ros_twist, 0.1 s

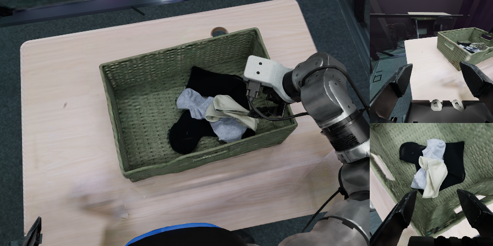R 319 -200 135, 22 41 -88, 88 -48 0, 67. L 167 279 181, 89 -38 -24, -37 -93 6, 82. Camera 83 -2 734, 33 -7 -94, -20 -98 0

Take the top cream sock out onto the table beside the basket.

right_twist: {linear: {x: 0.021, y: 0.030, z: -0.094}, angular: {x: -0.26, y: 0.15, z: -0.04}}
right_gripper: {position: 0.066}
left_twist: {linear: {x: 0.000, y: 0.000, z: 0.000}, angular: {x: 0.00, y: 0.00, z: 0.00}}
left_gripper: {position: 0.082}
